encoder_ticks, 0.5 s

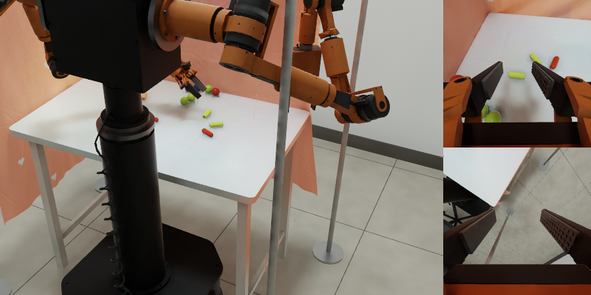R joints 142 -50 -101 -117 80 146 11, 282 -413 270, -1 0 -100, 65 -76 -1, 72. L joints -112 -81 133 -86 -53 61 45, 525 61 99, 13 -71 -69, -98 -18 0, 50. Camera -1054 -867 1056, 74 39 -55, 47 -88 0
3665,1483,894,719,2963,3713,2172,72,768,1131,3561,1069,1450,2741,2555,50

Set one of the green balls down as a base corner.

3665,1483,894,719,2963,3713,2172,72,805,1106,3546,985,1622,2825,2353,49
